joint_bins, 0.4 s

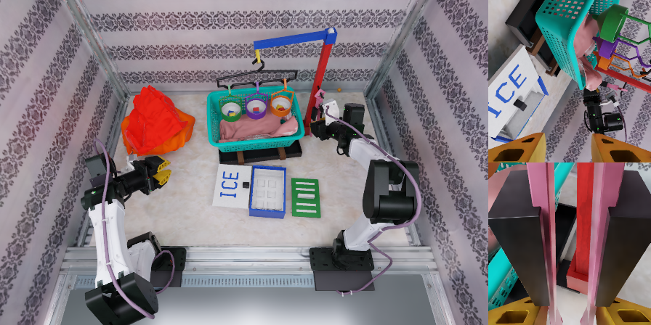R joints -3 95 57 2 -25 -16, 457 -259 150, 75 38 -55, 44 -90 -2, 27. L joints 23 46 41 -46 61 -60, 227 242 233, 62 -68 -39, 48 -6 88, 26. Camera -164 -4 945, 50 2 -87, 0 -100 -2

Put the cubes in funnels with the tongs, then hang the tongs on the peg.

128 127 128 128 127 128 144 128 128 128 128 128 128 70
